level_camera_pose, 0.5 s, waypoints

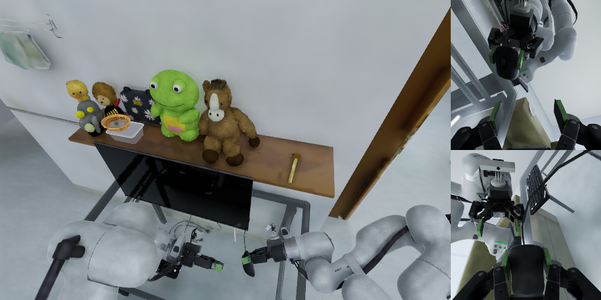R 52 994 343, -95 30 -7, 22 80 55, 52. L -45 967 301, 96 9 -27, -3 -91 -41, 80. Camera 1141, -2 71 70, 100 3 0
R513749336405530493522580555052 L489742325596509473497409459080

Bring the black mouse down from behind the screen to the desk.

R509745335401513498510587549012 L493749327598503480494411455080
